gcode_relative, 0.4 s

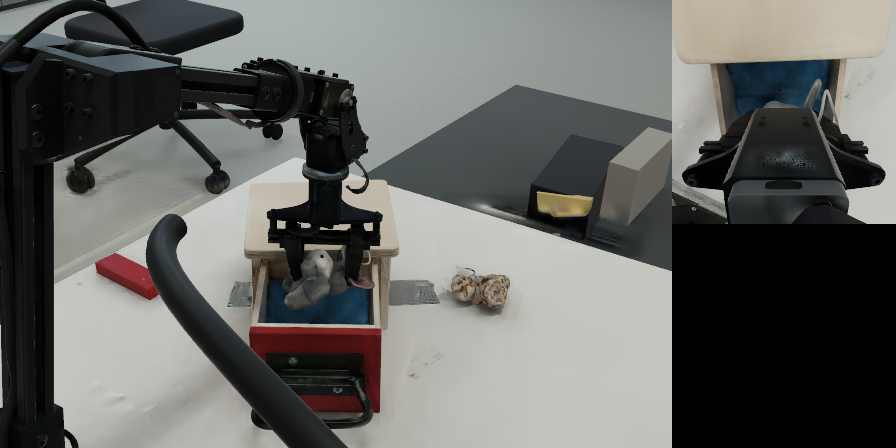R 327 33 117, -2 1 -100, 60 -80 -2, 40. Camera -153 -352 512, 69 53 -49, 61 -79 0

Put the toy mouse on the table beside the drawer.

G91 G1 X0.0 Y-0.4 Z2.3 A-0.1 B1.2 C0.4 S33.3
